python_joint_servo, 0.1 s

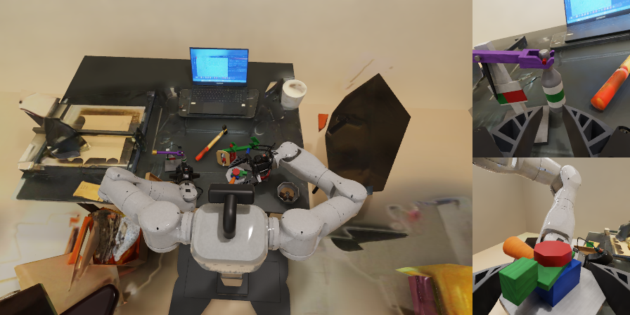R joints -32 -37 9 -94 64 -14 70, 292 -1 261, -41 91 -9, 91 41 0, 84. L joints 22 -37 39 -113 -71 -28 82, 428 276 80, 88 27 -38, 20 -95 -23, 31. Camera -198 -22 1261, 50 2 -86, 5 -100 1
right.servo_j([-0.565, -0.639, 0.149, -1.638, 1.114, -0.250, 1.220])
right.gripper.move(0.084)
left.servo_j([0.391, -0.645, 0.689, -1.967, -1.239, -0.497, 1.425])
left.gripper.move(0.031)

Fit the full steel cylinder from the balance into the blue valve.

right.gripper.move(0.043)
left.servo_j([0.562, -0.717, 0.533, -1.887, -1.137, -0.565, 1.562])
left.gripper.move(0.030)
